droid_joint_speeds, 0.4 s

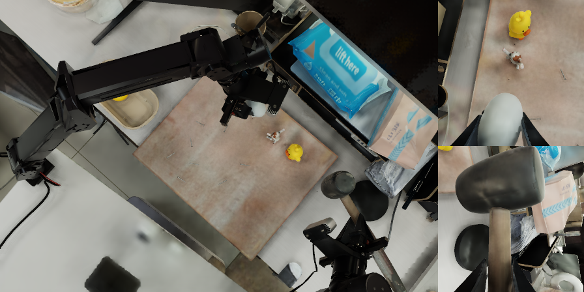R joints -21 70 37 0 -32 -89, 365 -344 147, 83 24 -50, 55 -21 81, 20. L joints -31 132 130 -65 18 42, 428 -21 136, 11 -45 -89, -98 -22 -1, 37. Camera 180 -122 1022, 14 11 -98, 64 -77 0

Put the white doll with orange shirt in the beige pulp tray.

[0.00, 0.00, 0.00, 0.00, 0.00, 0.00, 1.00, 0.08, -0.35, -0.52, 0.18, -0.02, -0.05, 1.00]
